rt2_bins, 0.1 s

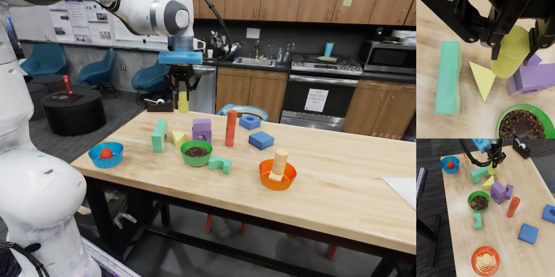R 562 23 208, -1 0 -100, 43 -90 0, 32. Camera -124 -427 505, 77 39 -50, 45 -89 2

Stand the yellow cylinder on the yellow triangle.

0 128 132 122 127 128 130 253
